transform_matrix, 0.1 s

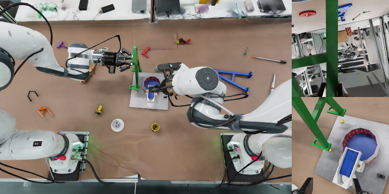R 271 -11 240, 28 38 -88, 29 -91 -30, 58. L 437 98 251, -11 -99 -1, 97 -11 20, 16. Camera -10 28 930, 33 2 -94, 0 -100 -3
right matrix: 0.916 0.287 0.281 0.271 0.168 -0.909 0.382 -0.011 0.365 -0.303 -0.881 0.240; gripper: 0.058
left matrix: 0.196 0.975 -0.106 0.437 -0.012 -0.105 -0.994 0.098 -0.981 0.196 -0.009 0.251; gripper: 0.016

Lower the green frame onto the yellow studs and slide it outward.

right matrix: 0.916 0.287 0.281 0.271 0.167 -0.909 0.382 -0.012 0.364 -0.303 -0.881 0.240; gripper: 0.059
left matrix: 0.177 0.979 -0.099 0.433 -0.007 -0.099 -0.995 0.082 -0.984 0.177 -0.011 0.236; gripper: 0.000
